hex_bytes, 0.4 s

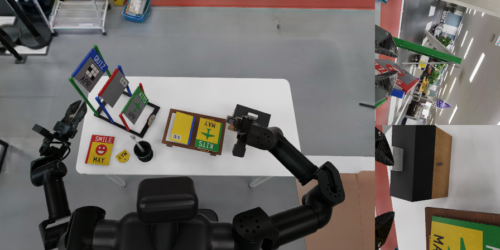R 276 1121 481, 10 83 54, -97 -3 22, 74. L -462 1039 523, 41 -8 91, 86 -31 -42, 24. Camera 1315, 2 93 37, 100 -2 0

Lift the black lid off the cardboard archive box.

6925598AA8FC8AF8DF329800800800800800800C02
